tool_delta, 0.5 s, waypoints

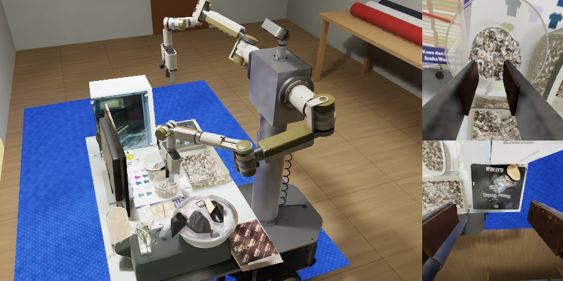R -215 899 1894, 0 100 3, -34 -3 94, 84. L -198 1208 1450, -10 99 3, -47 -7 88, 28. Camera 1308, 0 56 83, 100 0 0

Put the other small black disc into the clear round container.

R500500500 L456391500507492507501
